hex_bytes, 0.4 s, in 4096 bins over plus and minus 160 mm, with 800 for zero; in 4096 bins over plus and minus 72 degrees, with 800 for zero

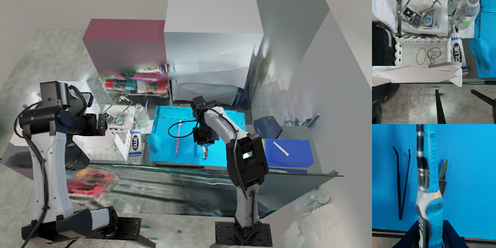R 76 870 437, 1 100 -3, 100 -1 8, 20. L -321 629 384, 1 88 48, 100 -1 -2, 97. Camera 938, -1 85 53, 100 1 0

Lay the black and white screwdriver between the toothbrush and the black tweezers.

8A25888917FC807871FFF800800800800800800002
